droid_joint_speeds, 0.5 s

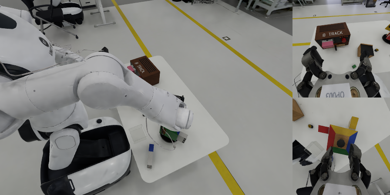R joints 13 -79 -96 -61 38 -37 -4, 564 -273 185, 29 34 -89, 77 -64 0, 52. L joints 112 -42 -62 -119 53 33 2, 399 239 220, 95 -10 -29, -10 -99 0, 120. Camera 281 -559 865, 24 57 -78, 92 -39 0

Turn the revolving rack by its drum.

[-0.09, -0.02, 0.02, 0.10, 0.05, 0.01, 0.05, 0.56, 0.00, 0.00, 0.00, 0.00, 0.00, 0.00, 0.00, 0.00]
